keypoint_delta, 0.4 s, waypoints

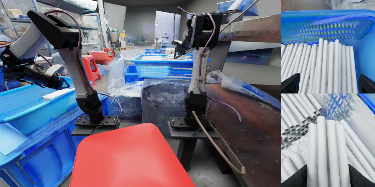R 264 128 847, -37 84 40, 69 -4 72, 45. L -455 243 606, 22 60 77, 94 10 -34, 69. Camera 704, 0 45 89, 100 0 0

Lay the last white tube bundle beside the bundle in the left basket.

R498482490538497543476500476 L498491498496499506487490505
